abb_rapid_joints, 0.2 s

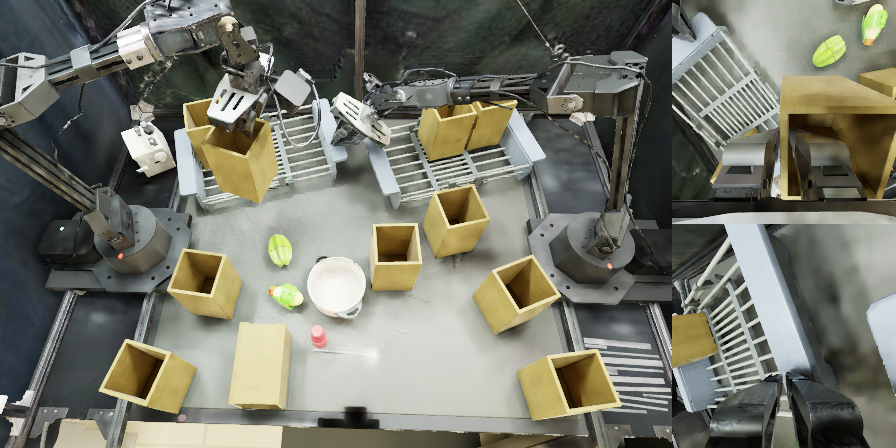R joints -31 25 4 25 25 51, 252 54 95, 14 62 -77, -13 -76 -64, 2. L joints 20 -9 3 3 98 42, 125 196 276, 0 2 -100, -95 32 1, 6. Camera -380 9 831, 49 4 -87, 4 -100 -3
T_ROB_R: MoveAbsJ [-30.6,24.8,3.7,24.6,25.4,51.3], vmax, fine, tool0;
T_ROB_R: g_MoveTo 1.8;
T_ROB_L: MoveAbsJ [20.3,-9.4,3.0,2.8,98.2,41.9], vmax, fine, tool0;
T_ROB_L: g_MoveTo 6.1;

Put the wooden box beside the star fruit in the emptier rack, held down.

T_ROB_R: MoveAbsJ [-30.8,25.8,5.4,24.6,25.7,51.2], vmax, fine, tool0;
T_ROB_R: g_MoveTo 2.5;
T_ROB_L: MoveAbsJ [25.5,-0.9,-7.4,2.3,98.4,62.6], vmax, fine, tool0;
T_ROB_L: g_MoveTo 0.0;
